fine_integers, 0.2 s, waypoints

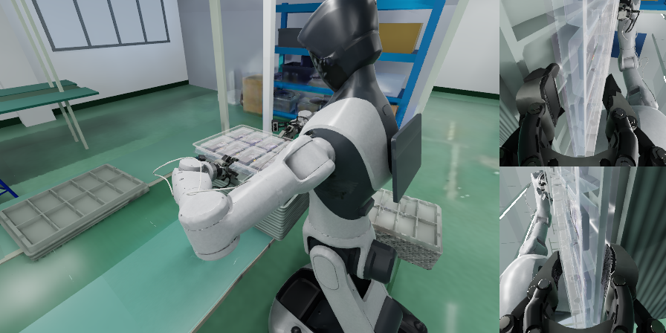R 386 -188 224, -1 99 -16, 2 -16 -99, 46. L 352 170 254, 15 -93 -33, 2 -33 94, 44. Camera -245 710 764, 58 -61 -54, -73 -69 0
38603,-18813,22448,-17339,-318,-48,4595,35188,16963,25407,19038,1233,1238,4375

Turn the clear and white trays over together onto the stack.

38916,-18347,26187,-17438,-772,-1191,2,36789,17381,28457,18796,125,1942,0
